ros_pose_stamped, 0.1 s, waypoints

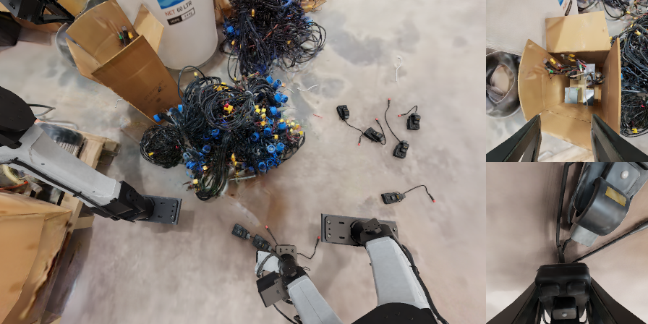R -123 -137 38, 3 -2 -100, 100 9 3, 42. L 435 472 465, 52 -10 -85, -61 -74 -29, 49. Camera 49 -2 738, 23 7 -97, 10 -99 -4
right_pose: {position: {x: -0.1232, y: -0.1372, z: 0.0385}, orientation: {x: 0.674, y: 0.738, z: 0.002, w: 0.017}}
right_gripper: {position: 0.0415}
left_pose: {position: {x: 0.4351, y: 0.4724, z: 0.4653}, orientation: {x: -0.891, y: 0.359, z: -0.271, w: 0.053}}
left_gripper: {position: 0.0495}

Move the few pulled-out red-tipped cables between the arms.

right_pose: {position: {x: -0.1279, y: -0.1327, z: 0.0346}, orientation: {x: 0.679, y: 0.734, z: -0.007, w: 0.007}}
right_gripper: {position: 0.0000}
left_pose: {position: {x: 0.4357, y: 0.4722, z: 0.4650}, orientation: {x: -0.893, y: 0.359, z: -0.265, w: 0.053}}
left_gripper: {position: 0.0499}
